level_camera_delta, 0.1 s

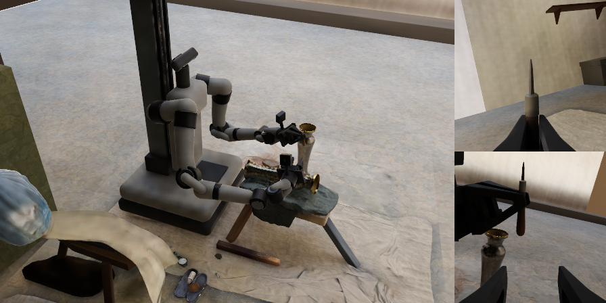R 276 918 1282, 40 -20 89, 87 -22 -44, 34. L 312 884 1405, 55 -38 -74, -73 20 -65, 8. Base. Camera 1372, 0 56 83, 100 0 0

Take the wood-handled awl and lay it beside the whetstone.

R494505486499502501501 L504518518504499504492 B500500500
